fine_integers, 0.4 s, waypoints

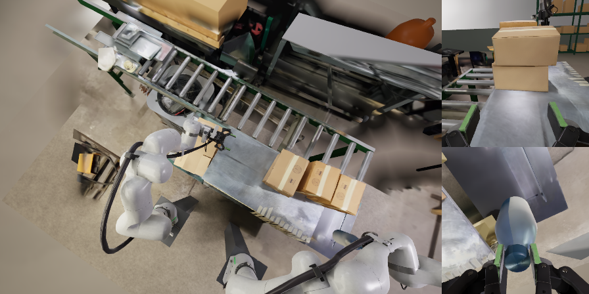R 492 -760 205, -5 2 -100, -42 -91 0, 34. L 625 153 160, 15 -99 0, -99 -15 0, 86. Camera 363 89 1219, 18 11 -98, 52 -85 0
49159,-76047,20521,-30589,6784,847,3387,62470,15314,15997,13179,-11358,13188,8560

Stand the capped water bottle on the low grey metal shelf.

50234,-77336,8936,-30556,6799,612,10,62465,15315,15996,13186,-11347,13170,8543
